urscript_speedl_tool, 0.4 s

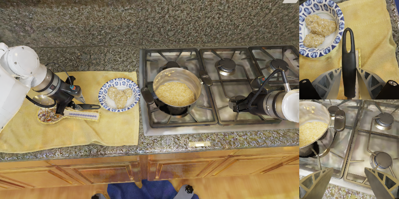R 327 577 368, -18 81 56, 95 1 30, 51. L -253 660 391, 33 94 12, -13 17 -98, 25. Camera 770, 1 84 54, 100 -2 0

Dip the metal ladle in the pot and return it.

speedl(in_tool([0.000, 0.000, 0.000, 0.00, -0.01, 0.00]), a=5) # right
rq_move(102) # right
speedl(in_tool([-0.050, 0.019, 0.060, -0.01, 0.00, -0.01]), a=5) # left
rq_move(255) # left
